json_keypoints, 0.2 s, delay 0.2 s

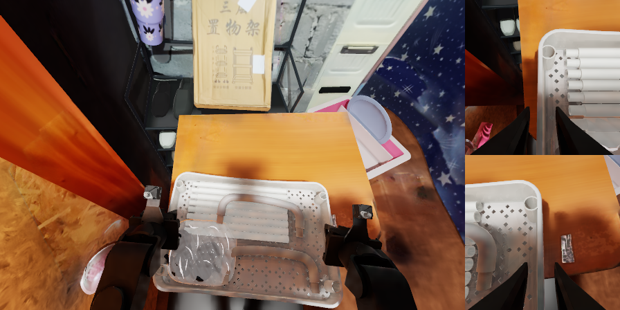R 311 -226 130, 65 -7 -76, -11 -99 -1, 29. L 348 177 132, 66 -6 -75, -9 -100 0, 29. Base. Camera 216 24 649, 50 -1 -86, 0 -100 1
{"right": {"points": [232.4, -218.2, 220.9, 313.4, -201.6, 130.5, 308.0, -250.5, 130.1]}, "left": {"points": [269.4, 183.9, 221.8, 346.3, 152.2, 131.9, 350.6, 201.2, 131.7]}, "base": [0.0, 0.0, 0.000]}

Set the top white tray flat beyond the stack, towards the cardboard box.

{"right": {"points": [230.3, -218.4, 207.6, 310.7, -202.0, 116.6, 305.3, -250.8, 116.3]}, "left": {"points": [268.9, 184.2, 210.3, 345.7, 152.3, 120.4, 350.0, 201.7, 120.2]}, "base": [-0.2, 0.2, 0.000]}
